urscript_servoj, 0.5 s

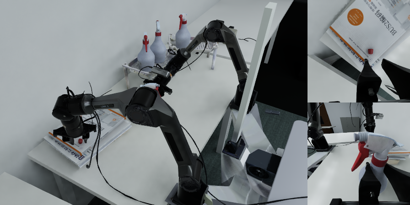R joints 15 121 -61 -86 -67 36, 340 2 121, 5 96 -28, 100 -5 1, 35. L joints 18 115 -91 -19 65 73, 419 353 121, 21 -22 -95, -75 -66 -2, 38. Camera -174 795 834, 41 -67 -62, -85 -52 0
servoj([0.2664, 2.1155, -1.0682, -1.5054, -1.1655, 0.6235]) # right
rq_move(163) # right
servoj([0.3083, 2.0027, -1.5915, -0.3402, 1.1297, 1.2752]) # left
rq_move(155) # left

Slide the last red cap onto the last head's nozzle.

servoj([0.2720, 2.1070, -1.0632, -1.5113, -1.1398, 0.6407]) # right
rq_move(255) # right
servoj([0.3107, 1.9873, -1.5947, -0.3700, 1.1123, 1.2871]) # left
rq_move(157) # left
